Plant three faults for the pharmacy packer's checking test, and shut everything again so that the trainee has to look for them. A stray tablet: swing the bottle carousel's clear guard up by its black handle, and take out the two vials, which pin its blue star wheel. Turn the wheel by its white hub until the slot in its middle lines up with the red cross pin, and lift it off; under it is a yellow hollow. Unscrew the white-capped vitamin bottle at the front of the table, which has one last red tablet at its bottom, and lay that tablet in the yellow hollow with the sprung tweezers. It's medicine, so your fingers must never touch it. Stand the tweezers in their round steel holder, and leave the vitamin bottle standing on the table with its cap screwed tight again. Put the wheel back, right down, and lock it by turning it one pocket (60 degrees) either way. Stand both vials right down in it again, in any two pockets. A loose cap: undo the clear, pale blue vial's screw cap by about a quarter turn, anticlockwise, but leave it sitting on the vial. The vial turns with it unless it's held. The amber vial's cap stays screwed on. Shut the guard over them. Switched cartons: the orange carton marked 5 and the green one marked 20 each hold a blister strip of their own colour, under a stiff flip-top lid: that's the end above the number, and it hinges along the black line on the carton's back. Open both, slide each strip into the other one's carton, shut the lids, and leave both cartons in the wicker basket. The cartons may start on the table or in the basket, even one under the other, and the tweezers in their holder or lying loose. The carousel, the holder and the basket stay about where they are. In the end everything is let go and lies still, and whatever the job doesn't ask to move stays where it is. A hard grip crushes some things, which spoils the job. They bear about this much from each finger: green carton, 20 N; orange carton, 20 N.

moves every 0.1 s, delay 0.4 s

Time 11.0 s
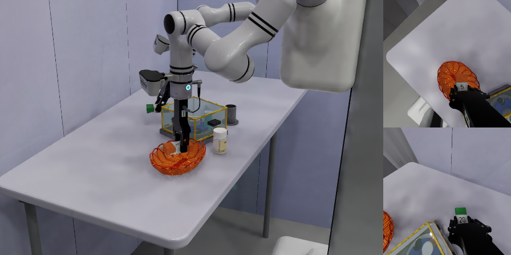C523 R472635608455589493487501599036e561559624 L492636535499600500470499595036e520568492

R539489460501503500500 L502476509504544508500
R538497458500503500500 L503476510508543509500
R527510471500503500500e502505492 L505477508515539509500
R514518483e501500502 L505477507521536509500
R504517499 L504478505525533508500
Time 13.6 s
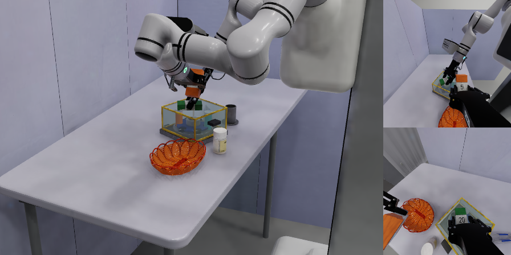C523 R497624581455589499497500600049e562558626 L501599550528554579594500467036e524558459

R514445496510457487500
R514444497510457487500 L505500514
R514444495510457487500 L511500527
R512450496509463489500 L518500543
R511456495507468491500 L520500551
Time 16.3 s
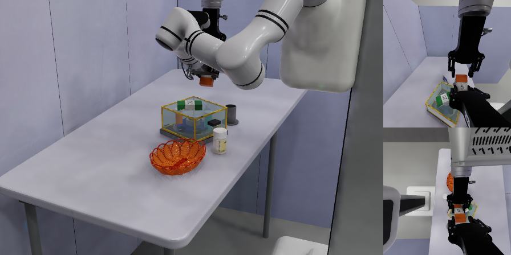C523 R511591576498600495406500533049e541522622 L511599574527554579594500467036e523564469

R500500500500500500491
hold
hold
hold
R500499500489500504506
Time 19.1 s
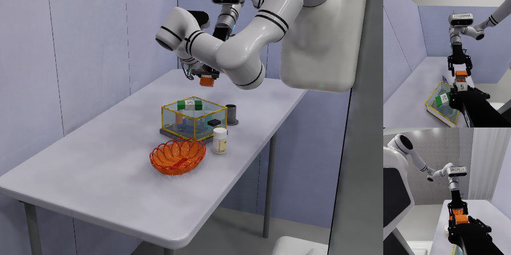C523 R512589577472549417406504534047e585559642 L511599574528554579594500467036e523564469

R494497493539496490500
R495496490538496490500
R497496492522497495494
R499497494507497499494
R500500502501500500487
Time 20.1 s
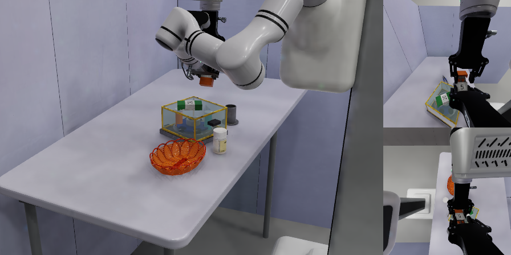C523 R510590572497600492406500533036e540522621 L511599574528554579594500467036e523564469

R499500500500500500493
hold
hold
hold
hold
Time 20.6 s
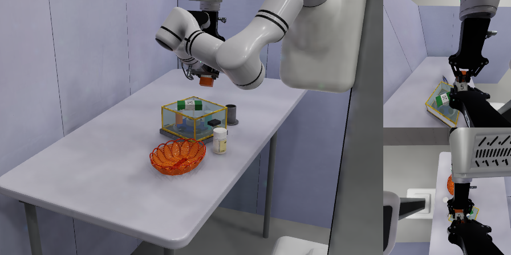C523 R510590572497600492406500533015e540522621 L511599574528554579594500467036e523564469

R502497505497500501500
R503493509495500502500
R504493514490501503500
R504494513486501504500
R505498515481501506500
R505500515478501507500
R505503516477502506500
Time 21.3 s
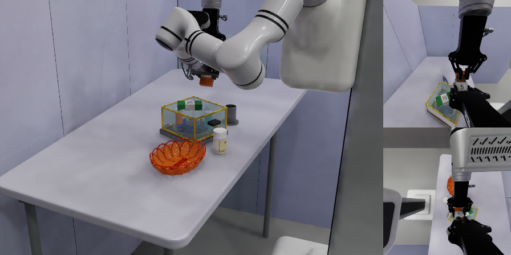C523 R511588574495599486405500532014e543524627 L511599574528554579594500467036e523564469

R505505514477502506500
R502503503494503500500
R499501493512503494500
R495496486519498495500
R496498487520497495500
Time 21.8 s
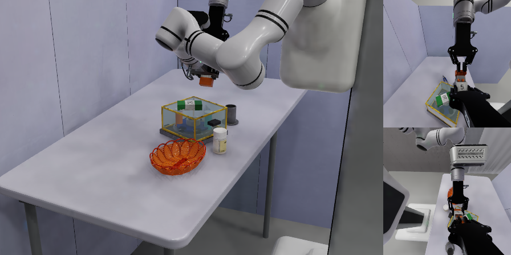C523 R512586579483586452405498531014e560536645 L511599574527554579594500467036e523564469

R497501490519498495528e461477460
R498503492517498495528e469482459
R500503495510498497519
R501501497503498499500
hold
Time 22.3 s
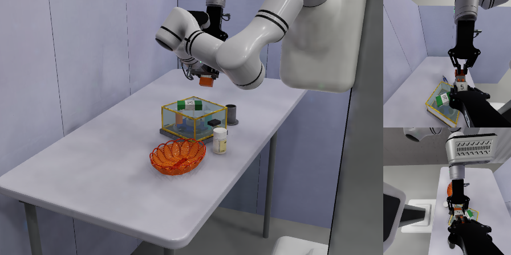C523 R511587576490595471406501535018e552530638 L511599574527554579594500467036e523564469

hold
hold
R501504502
R501507502
R501508501
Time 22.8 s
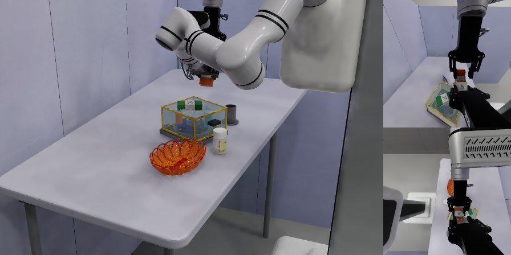C523 R511588575494598482406500533041e544526629 L511599574527554579594500467036e523564469

R501505500
R501504500
R500505501
R501506501
R501506501
R500504500500500500494
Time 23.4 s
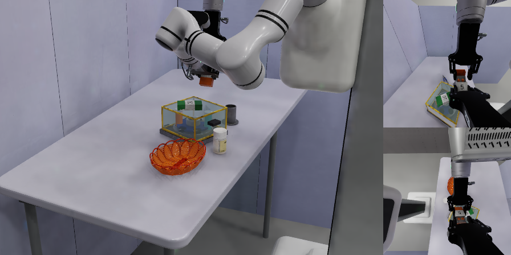C523 R511591575494598482406500533041e545527630 L511599574527554579594500467036e523564469

R500501499501500500494
R500500499500500501487
R500500499500500501488
R500500500500500500491
R500500501500500500494
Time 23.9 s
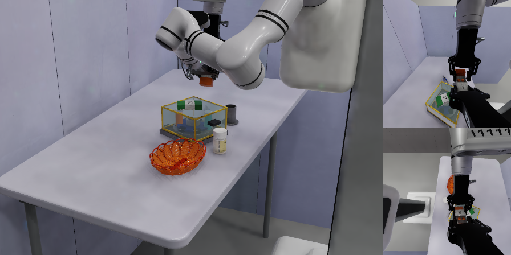C523 R511593576494598482406500533038e546529630 L511599574527554579594500467036e523564469

R500500501500500500495
R500500500500500500495
R500500501500500500505
hold
hold
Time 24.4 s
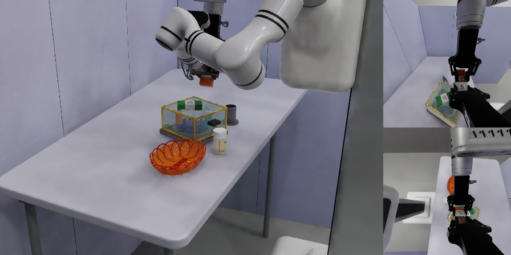C523 R511593576494598482406500533030e546529630 L511599574527554579594500467036e523564469

hold
R501495503
R502490506
R503484509
R503482510
R504479512
R504478513
R503476509
R501474504
R500484500
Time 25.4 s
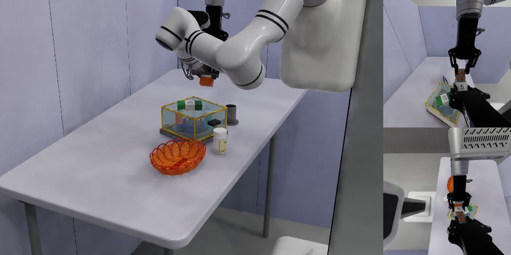C523 R513587579494598482406500533030e546525633 L511599574528554579594500467036e523564470

R499494499
hold
hold
hold
hold
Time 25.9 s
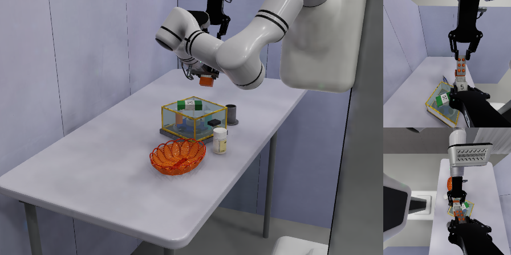C523 R514577583494598483406500533029e548521636 L511599574527554579594500467036e523564469

R504515501491505505500 L505508488495501501500
R509531504482510511500 L511516477491501503500
R515550513474515515500 L517527464487502505500
R516558514468519518500 L520534457484502506500
R520566516464522520500e676597483 L520539454481502506500
R522570516459525523500e685580437 L518540455480502507500
R520567517461527522500e656558416 L515543457479503508500
R517566522463529520500e616540408 L513545459478503509500
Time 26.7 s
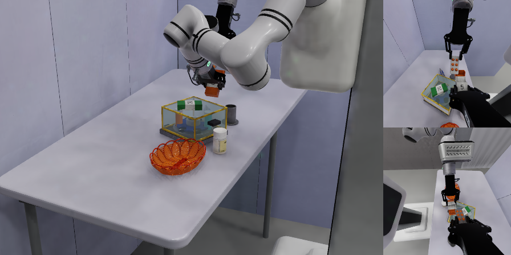C523 R517589584475589461410494543030e570540646 L516606564526566571594501465036e525562464

R510557520475526512500e566525427 L509545466478503510500e502511513
R503544511486518506500e527515452 L506545473478504509500e500517523
R500524500493508500500 L503537487486503506500
R495507495497501501500 L500531496494502503500
R497505498499501501514 L500522501
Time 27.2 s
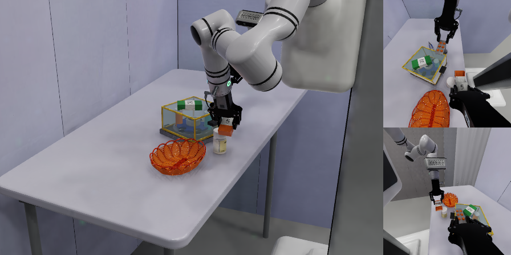C523 R523613588445553435422496563029e619566633 L524628542517590540592500461036e529561460

R498500499500500501513 L501515501
R499499499500500500509 L501507502501500500514
L501502501501499500513
L501500501500500500510
hold
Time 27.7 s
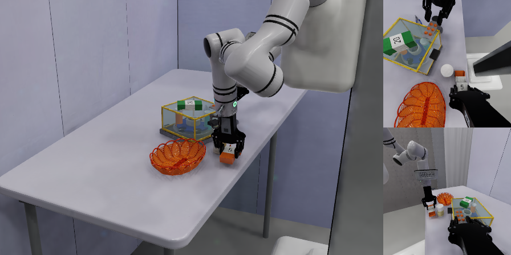C523 R524624589436545438430500572036e624570621 L525645537511597523591500458036e530566466

hold
hold
hold
hold
hold
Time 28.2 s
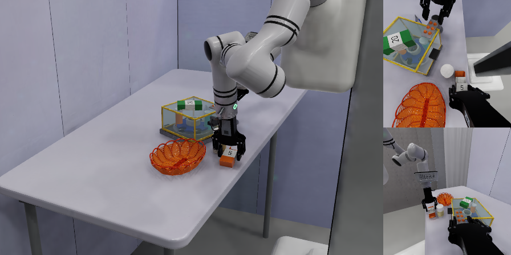C523 R524624589436545438430500572041e624569622 L525646537511596524591500458048e531567466

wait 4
R504495505 L498486497
R509489509 L497472493
R510478511 L492463498498489500500
R510470509 L490462503495478500500
R506479506 L487466519493470500500
R503495503 L484472529491464500500
L482476540492463500500
L482479543492463500500
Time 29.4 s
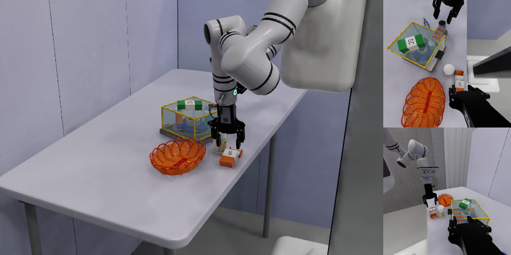C523 R526617592436545438430500572041e627568623 L523635536509597522596498471048e527565469

L481483546492462499500
L480486548493462499500e485477565
L480489547496462499500e487473552
L478490547499462500500
L480493543500460499500
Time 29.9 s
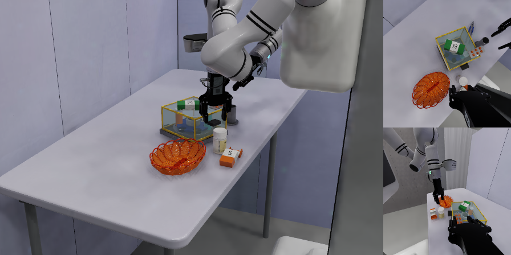C523 R527614592436545438430500571041e629566624 L514623551499600508591498541048e519567499

L482495541500460499500
L485496535500461500500e497471530
L487497530500461500500e496471525
L491496517501479500500
L495496508501496500500
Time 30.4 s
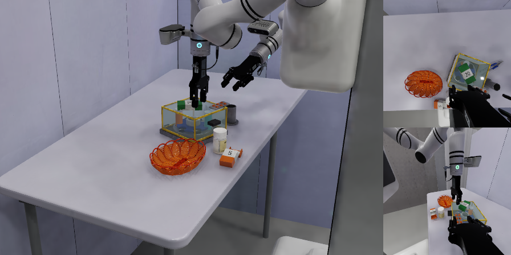C523 R527614593436545438430500571041e629566624 L504619572500600500538500593048e516556524

L499499502
L498499502
L499499502
L499499502
L499499501
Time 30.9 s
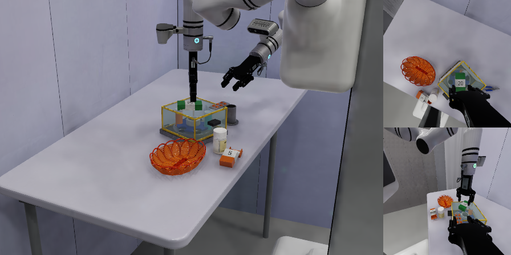C523 R527614593436545438430500571041e629566624 L500619581500600499498501600048e515547533

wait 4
L500502500
L500504501
L501506500
L502507500
L502506499e495498496
L501506499e493497495
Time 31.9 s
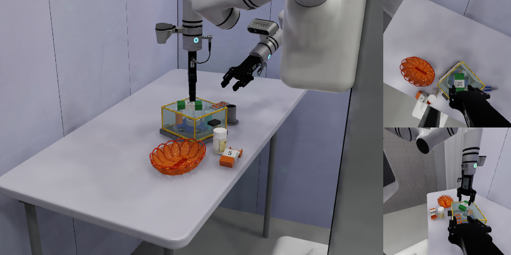C523 R527614593436545438430500572041e629566624 L499618581500600500497500600048e515547533

L499505499
L499505499
L500506499
L501506499
L501506499e496498497
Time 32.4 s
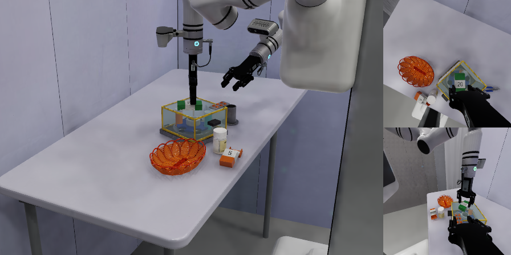C523 R527614593436545438430500572041e629566624 L500621582500600500498500600048e514546532

L501506499e494496496
L499505500
L499505500
L500504500
L501503499500500501494
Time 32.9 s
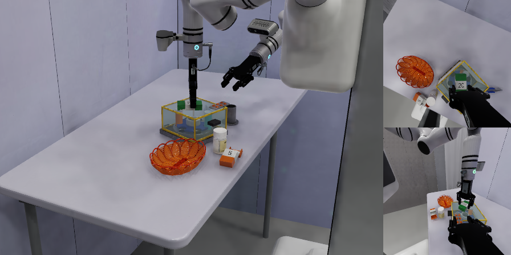C523 R527614593436545438430500572041e629566624 L500624581501600500498500600048e514546532

L501502499500500501494
L502502499499500500487e498497499
L502502498499500500487e498496500
L499499500500500500490
L499500499500500500495
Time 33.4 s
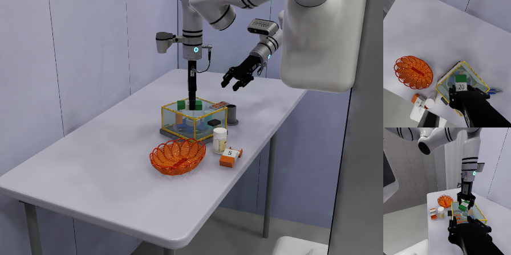C523 R527614593436545438430500572041e629566624 L499625582500600501497499600045e513546531

L500501499500500500495
L500500500500500500495
L500500500500500500505
hold
hold
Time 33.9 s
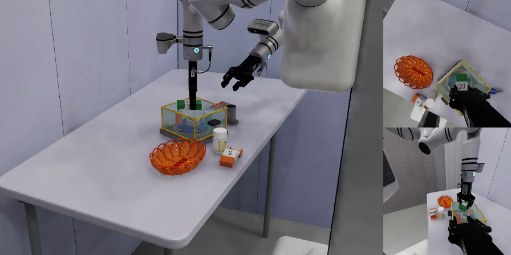C523 R527614593436545438430500572041e629566624 L500625582500600500498500600036e512545531

hold
hold
L501487500500503500500
L501474499500506501500
L502475496501522504500
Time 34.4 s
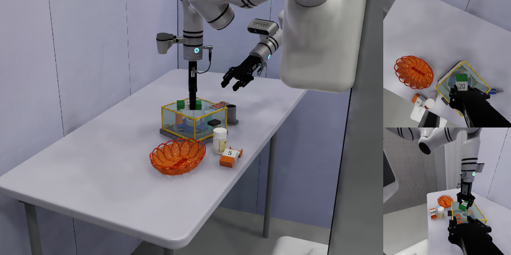C523 R527614593436545438430500572041e629566624 L500626581500600500498500600036e512545530

L505482493502536506500
R499485499504499498509 L507488491502540506500
R497471497508497495509 L505489490503539506500
R494456494514492494506 L505488491505538507500
R493450493519490492500 L505488490507538507500e486502463
R487446489525487490500 L506488491515536507500
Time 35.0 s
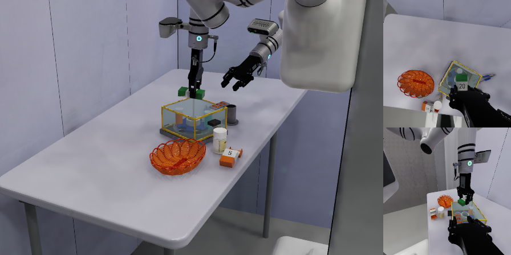C523 R527613593437546438430501572042e627565627 L502616581494600505536498593036e508544526

R483449486528485488500 L504488492522532506500
R475455481534481486500 L504489490525529505500
R472462477536480483500e334406478 L504489490527527504500
R476469481532485486500e369418460 L501494492516514501500
R475472479538483483500e379413423 L500495491516513500500
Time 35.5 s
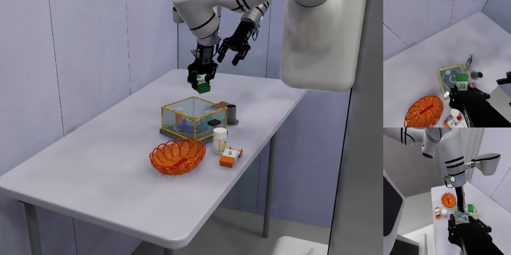C523 R524591588455571445423500564049e607552647 L506608579492595529589494545036e503547507

R476479476542479479500e396415385 L506488496525525503500e532511452
R485485481531484485500e435441408 L504491490524522500500e534512460
R494489487518491492500e468465442 L503492494518514499500
R500494493506496499500 L505490496518515499500
L505492498514513500500
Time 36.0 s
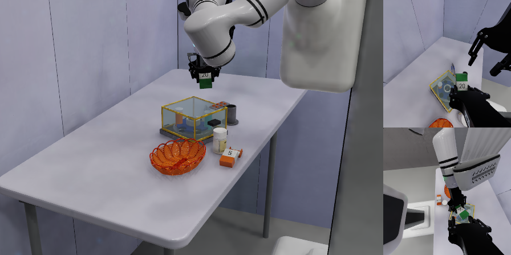C523 R514581581486596475410499544049e555525644 L509603577508576564600493496036e510553475

L504496500506504497500
L503498502
hold
hold
hold
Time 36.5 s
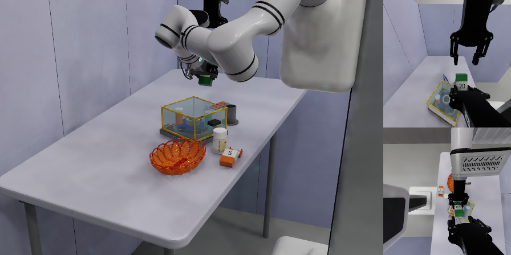C523 R512578577498600495406500533049e541512623 L510599574527555579594501467036e519558465

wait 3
R498511498
R497522497
R500525497
R501521497
R501519498
R501519498
R501512498500500499494
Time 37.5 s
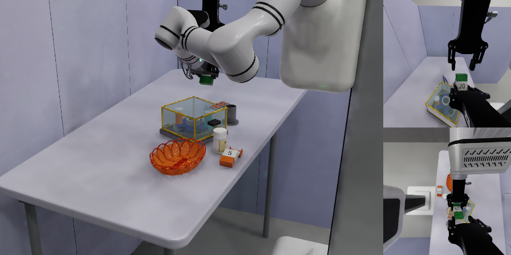C523 R511583577497600495406499533049e540514623 L511599574528554579594500467036e519558466

R501504498500500499494
R500500499500500500487
R501500499500500500487
R501501499500500500491
hold
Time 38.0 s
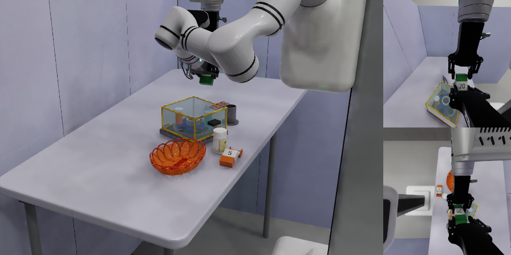C523 R511591577498600496406500533046e541519623 L511599574528554579594500467036e519558466

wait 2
R500499500489500503506
R500498501479500507500
R499496502474502508500
R499496502474502508500
R500497502473502508500
